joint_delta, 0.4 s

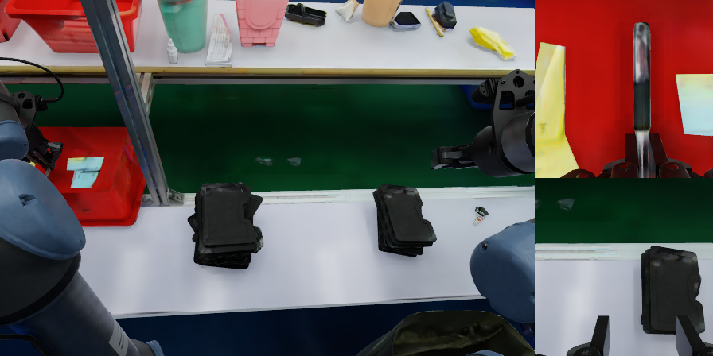R joints -71 -53 -111 -76 81 14, 373 -363 439, 51 0 -86, 2 -100 1, 42. L joints -58 -106 -100 -57 86 28, 588 492 155, 13 1 -99, 5 -100 0, 9. Camera 1 4 904, 59 -8 -81, -5 -100 6

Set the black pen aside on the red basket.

R500500500500500500499 L500491485527501501494
